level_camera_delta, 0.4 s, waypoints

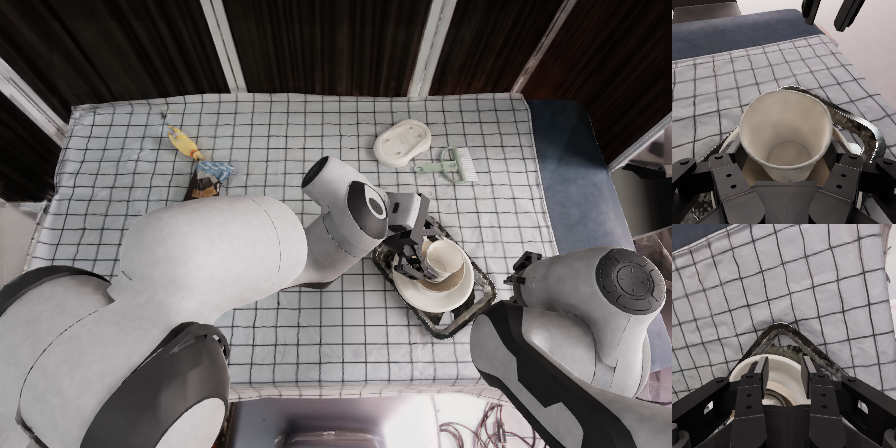R 323 719 174, 5 98 20, -24 21 -95, 30. L 206 777 260, 73 63 -25, -30 -2 -95, 66. Camera 873, 0 92 40, 100 0 0

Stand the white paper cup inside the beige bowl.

R500500500500500500499 L499505501503503500501
